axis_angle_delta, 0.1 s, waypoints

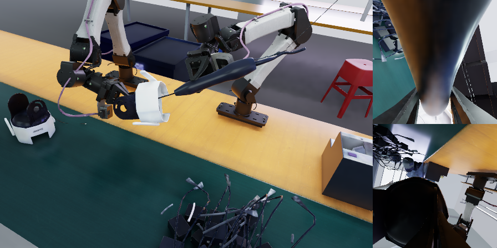R 318 -15 155, -15 94 -31, -92 -25 -31, 3. L 291 187 263, 95 19 -25, 30 -33 90, 35. Camera 881 421 580, -75 -32 -58, -44 90 7

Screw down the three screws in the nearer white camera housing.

right position: -0.2 0.2 0.1; rotation: 0.24 0.16 0.96 1.9; gripper: 0.0
left position: -0.4 0.0 -0.3; rotation: -0.74 -0.02 -0.68 2.8; gripper: 0.0
